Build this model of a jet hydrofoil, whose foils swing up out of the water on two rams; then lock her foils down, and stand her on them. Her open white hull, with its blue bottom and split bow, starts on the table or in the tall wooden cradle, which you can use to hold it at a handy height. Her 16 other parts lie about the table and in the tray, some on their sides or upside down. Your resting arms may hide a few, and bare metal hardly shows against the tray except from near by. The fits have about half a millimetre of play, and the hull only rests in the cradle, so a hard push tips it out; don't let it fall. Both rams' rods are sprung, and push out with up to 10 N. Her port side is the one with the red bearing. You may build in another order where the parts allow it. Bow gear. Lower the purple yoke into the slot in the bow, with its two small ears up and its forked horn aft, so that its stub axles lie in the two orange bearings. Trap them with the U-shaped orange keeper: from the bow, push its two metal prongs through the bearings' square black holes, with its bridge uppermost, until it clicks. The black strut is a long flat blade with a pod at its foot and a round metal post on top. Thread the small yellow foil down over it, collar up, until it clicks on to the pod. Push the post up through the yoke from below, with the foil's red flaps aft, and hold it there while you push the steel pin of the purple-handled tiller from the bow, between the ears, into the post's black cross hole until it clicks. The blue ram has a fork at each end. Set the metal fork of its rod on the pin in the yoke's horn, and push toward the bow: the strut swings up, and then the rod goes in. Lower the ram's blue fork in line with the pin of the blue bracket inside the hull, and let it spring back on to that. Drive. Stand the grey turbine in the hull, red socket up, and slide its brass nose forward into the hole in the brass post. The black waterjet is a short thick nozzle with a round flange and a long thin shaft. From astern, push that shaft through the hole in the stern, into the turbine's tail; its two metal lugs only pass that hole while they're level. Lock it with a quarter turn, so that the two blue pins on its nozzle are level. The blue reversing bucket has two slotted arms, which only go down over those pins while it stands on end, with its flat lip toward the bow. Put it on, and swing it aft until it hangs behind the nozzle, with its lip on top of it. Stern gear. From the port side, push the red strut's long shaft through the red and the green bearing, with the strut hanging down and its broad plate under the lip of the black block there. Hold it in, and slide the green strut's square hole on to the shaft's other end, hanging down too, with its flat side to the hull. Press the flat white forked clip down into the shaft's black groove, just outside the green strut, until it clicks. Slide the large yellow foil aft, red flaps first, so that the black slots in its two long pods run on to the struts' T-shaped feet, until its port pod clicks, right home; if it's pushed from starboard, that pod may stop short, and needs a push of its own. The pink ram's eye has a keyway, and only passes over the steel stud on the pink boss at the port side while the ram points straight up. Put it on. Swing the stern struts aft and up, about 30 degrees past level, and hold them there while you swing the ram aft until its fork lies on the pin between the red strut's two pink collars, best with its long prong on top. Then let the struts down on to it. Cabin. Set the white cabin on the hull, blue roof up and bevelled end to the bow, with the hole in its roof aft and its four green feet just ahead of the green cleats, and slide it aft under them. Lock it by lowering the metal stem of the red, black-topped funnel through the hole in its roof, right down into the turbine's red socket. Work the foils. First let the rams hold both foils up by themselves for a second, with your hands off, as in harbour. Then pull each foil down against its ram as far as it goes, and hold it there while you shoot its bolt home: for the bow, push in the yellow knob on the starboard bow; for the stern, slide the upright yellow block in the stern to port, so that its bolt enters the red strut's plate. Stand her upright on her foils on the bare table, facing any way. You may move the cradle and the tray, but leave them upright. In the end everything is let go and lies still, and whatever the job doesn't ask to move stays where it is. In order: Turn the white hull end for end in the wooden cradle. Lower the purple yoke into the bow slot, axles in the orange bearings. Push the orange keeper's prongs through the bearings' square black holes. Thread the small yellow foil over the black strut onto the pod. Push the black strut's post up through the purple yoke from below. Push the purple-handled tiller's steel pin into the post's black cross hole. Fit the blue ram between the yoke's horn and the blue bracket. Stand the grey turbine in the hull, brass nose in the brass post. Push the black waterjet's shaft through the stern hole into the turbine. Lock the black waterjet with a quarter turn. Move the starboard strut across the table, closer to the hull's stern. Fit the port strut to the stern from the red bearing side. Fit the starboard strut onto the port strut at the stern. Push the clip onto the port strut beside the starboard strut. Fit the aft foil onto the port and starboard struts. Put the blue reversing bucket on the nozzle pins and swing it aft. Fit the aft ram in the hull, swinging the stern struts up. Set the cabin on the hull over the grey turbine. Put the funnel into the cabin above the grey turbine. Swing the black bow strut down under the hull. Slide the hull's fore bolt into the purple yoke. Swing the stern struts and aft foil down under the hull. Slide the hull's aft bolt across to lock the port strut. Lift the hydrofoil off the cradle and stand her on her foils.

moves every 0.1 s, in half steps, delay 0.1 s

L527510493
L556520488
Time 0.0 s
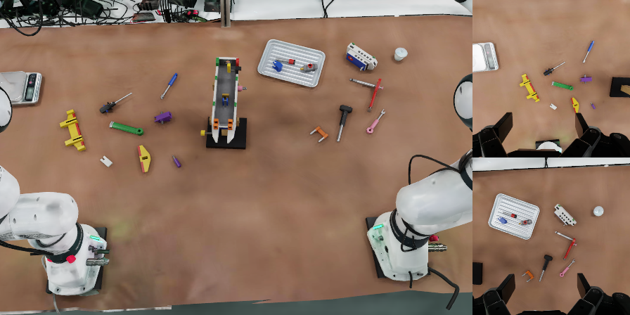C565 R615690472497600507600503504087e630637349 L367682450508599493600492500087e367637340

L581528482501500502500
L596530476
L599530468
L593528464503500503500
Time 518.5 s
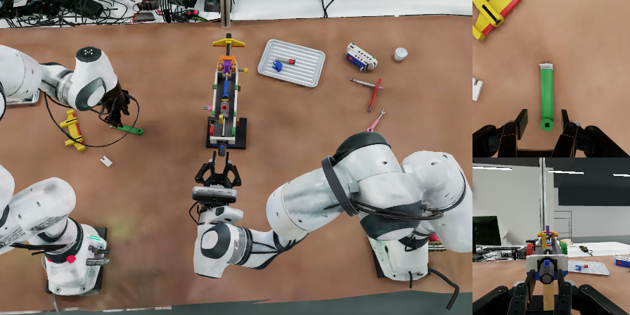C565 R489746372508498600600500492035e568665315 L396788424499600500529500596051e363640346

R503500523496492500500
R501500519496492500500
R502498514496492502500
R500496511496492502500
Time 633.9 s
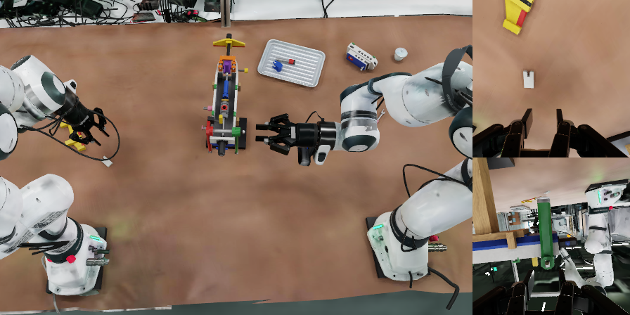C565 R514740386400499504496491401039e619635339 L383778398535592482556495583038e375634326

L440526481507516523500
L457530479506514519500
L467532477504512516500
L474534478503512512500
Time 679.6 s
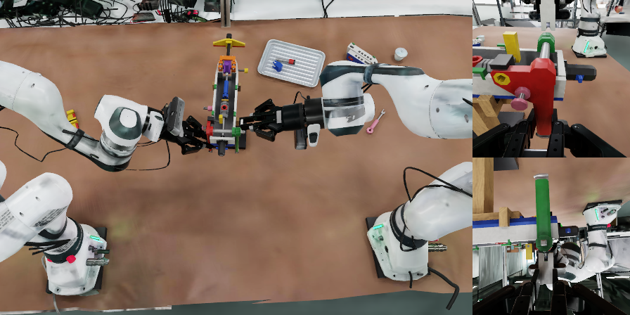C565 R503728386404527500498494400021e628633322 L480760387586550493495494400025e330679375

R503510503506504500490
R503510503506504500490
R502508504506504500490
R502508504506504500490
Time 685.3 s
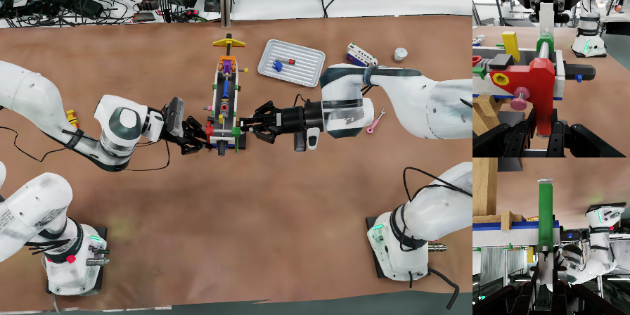C565 R503730386404527503497497400021e627633323 L480760387586550493495494400024e330679375

R500500504
R502498504
R502500504
hold
hold
hold
R503502503
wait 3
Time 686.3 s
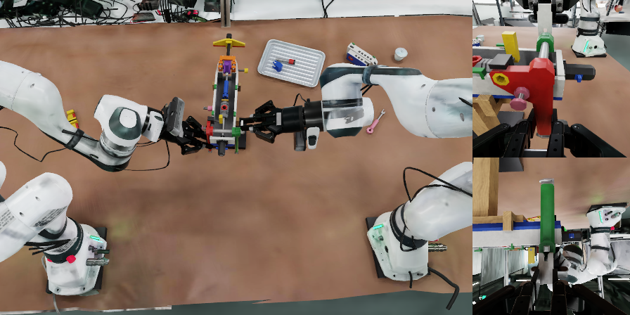C565 R503730387404527503496497400021e626633323 L480760387586550493495494400024e330679375

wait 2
R501502497
R501504497
R501506497
R502506499
R502508499
R502508499
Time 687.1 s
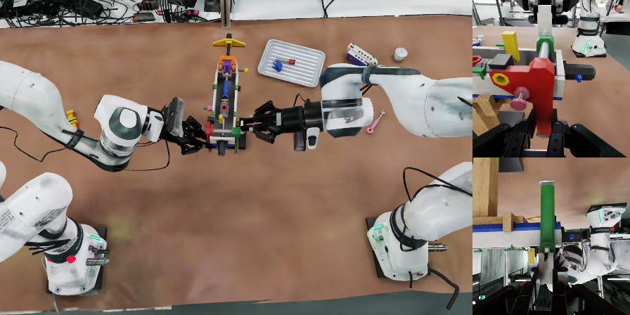C565 R503731387404526503497498400021e626633324 L480760386586550493495494400024e330679375

R502510499
R504512498
R504510498
R504508500
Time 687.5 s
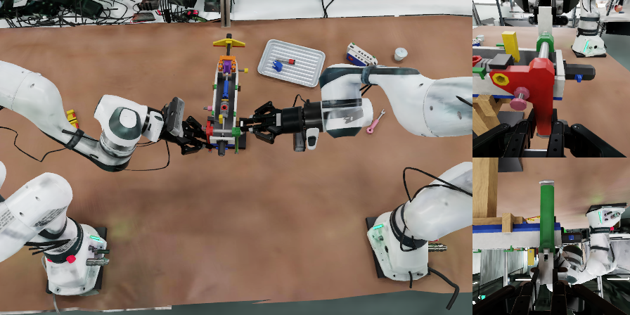C565 R503731387403526502497498400021e626633324 L480760386586550493495494400024e330679375

R504508500
R504508500
R504508500
R504508500
R504508500
R504508500
R504510500
R504514500
R504516500
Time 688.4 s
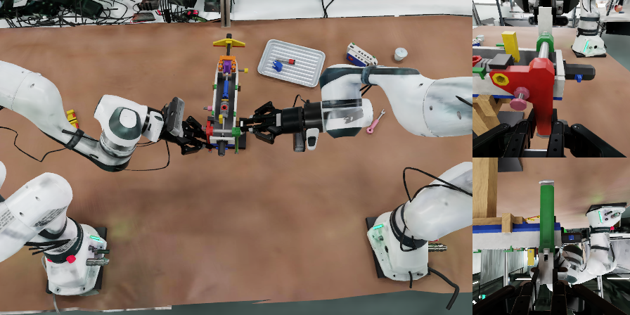C565 R503731387403526503497498400021e626633324 L480760386586550493495494400024e330679375

R504520500
R504522500
R504524500
R504526500
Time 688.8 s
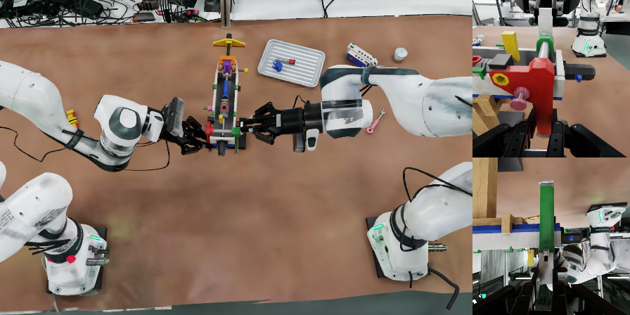C565 R503732386403525503497498400021e626633325 L480760386586550493495494400024e330679375

R503526501
R503520501
R504516500
R504520500
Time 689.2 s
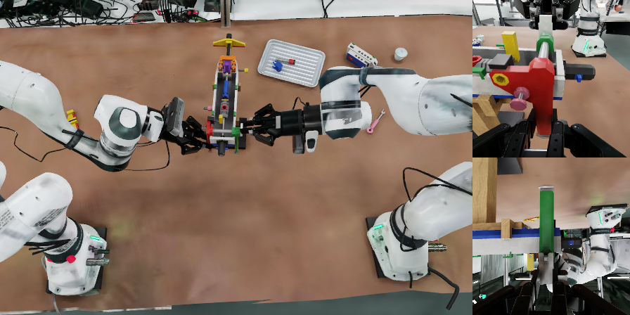C565 R503734386403525503497498400021e625633326 L480760387586550493495495400024e330679375

R504522500
R504526500
R504528500
R504532500
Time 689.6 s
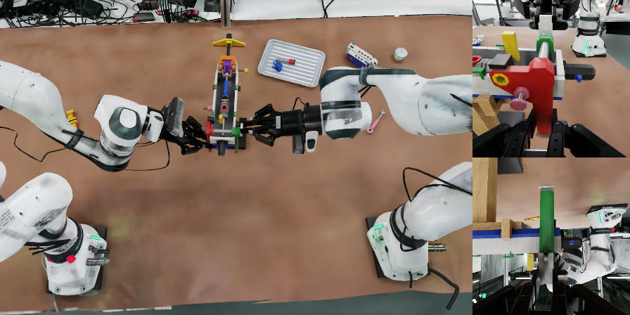C565 R503734386403525503496498400021e624633326 L480760387586550493495495400024e330679375

R504534500
R504534500500500494490
R504534500500500494490
R504534500500500494490
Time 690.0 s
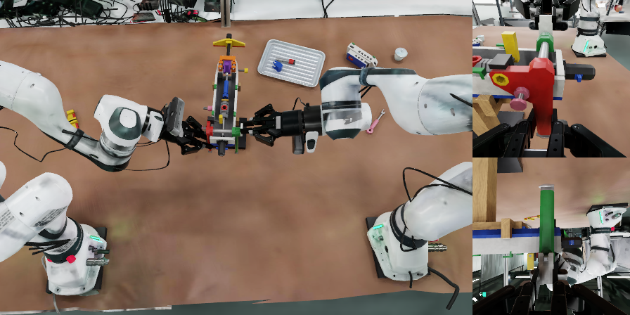C565 R503734386403524503497498400021e624633326 L480760387586550493495495400024e330679375

R500500500500500500490
hold
hold
hold
R500500500500500500514 L501500502500500500514
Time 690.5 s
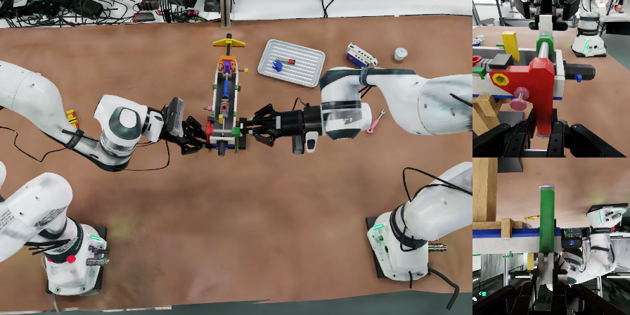C565 R503734386403524503497499400021e624633326 L480760387586550493495495400024e330679375

R500500500500500500509 L501500502500500500513
R500500500500500500509 L501500502500500500513
L501500502500500500508
R515492500 L474484506
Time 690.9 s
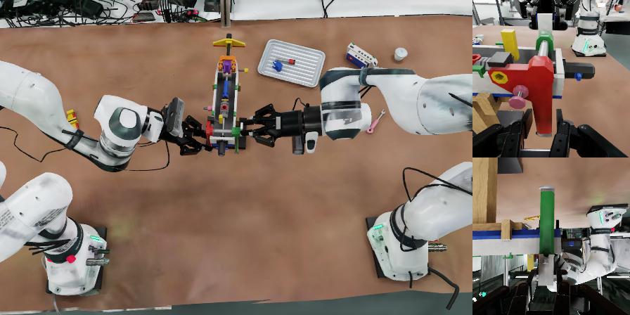C565 R503734386403524503497498400031e624633327 L480761386586550493495494400037e330678374

R532484500 L450468510
R547480498 L425456511
R543478493 L430462509
R551470488 L419480509501496508500
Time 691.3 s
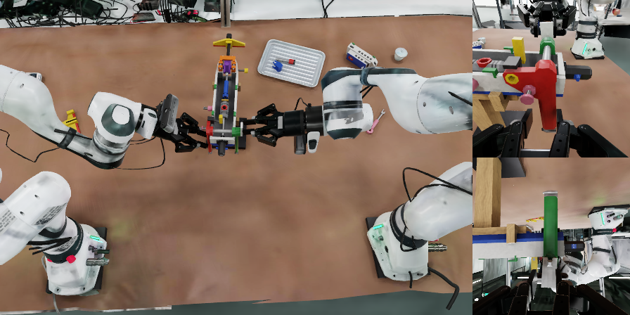C565 R506736388403525504495498400030e625633327 L475757388587548492494494400037e325675369

R558464483 L415494509500494515500
R566460482 L410500513498494516500
R555462482 L431500511497494514500
R540466482 L427508517498492516500
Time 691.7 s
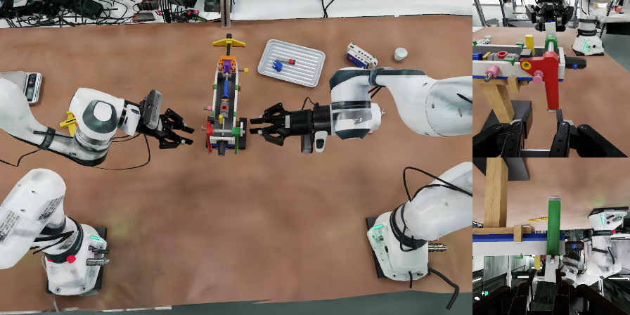C565 R511735388403524505495500400030e627633324 L463755390586551494496495400037e318667355

R527470481 L425512518497492519500
R518474482496496502500 L417514523497490519500
R515476483496496500500 L435510520498492516500
R515478483496496500500 L429512522498492516500
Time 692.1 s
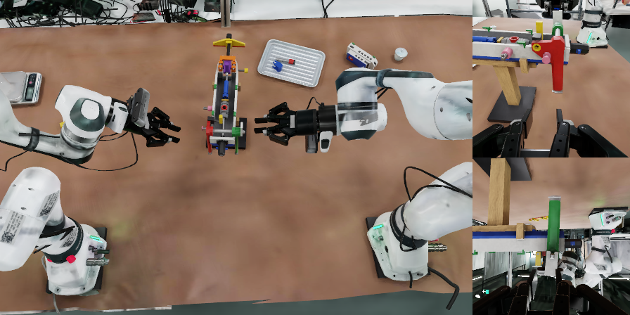C565 R514734388403524505495500400030e630633321 L450757393582556497501494400037e317659342

R513478484496496500500 L425514522497494519500
R513478484496496500500 L415514526497492519500e528448421
R514478486496496500500 L432510523498494516500
R513478484496496500500 L427512523499494518500
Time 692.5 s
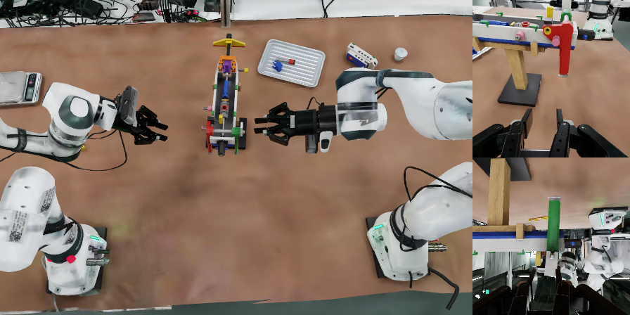C565 R514734388403524505495500400030e630633321 L441759395580560499504493400037e319654334

R513478484 L424514525499494520500
R514478486 L414514528498492520500
R514478486 L432510523498494516500
R514478486 L428512525498494516500
